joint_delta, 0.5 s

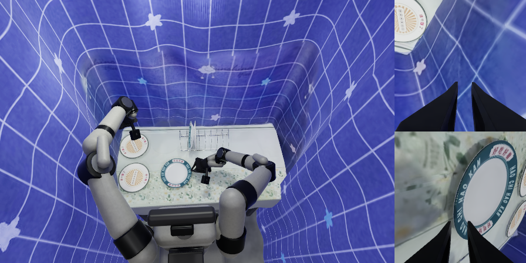R joints -52 36 -84 -78 -62 -35 1, 365 -40 43, -1 65 -76, 0 76 65, 19. L joints -113 30 -112 -63 -3 -32 -80, 469 306 376, 1 62 -78, -61 63 49, 16. Camera -124 -36 1270, 52 -3 -85, -6 -100 0

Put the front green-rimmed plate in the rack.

R529496533505481490491501 L500500500500500500500501
